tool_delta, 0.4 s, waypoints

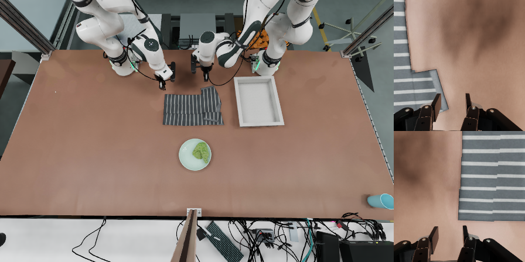R -226 970 654, -2 100 1, 2 1 -100, 41. L 56 975 725, 1 100 7, 0 -7 100, 40. Camera 1055, -1 95 33, 100 1 0

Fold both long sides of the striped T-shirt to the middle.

R507493504499502502499 L491501499508501498499
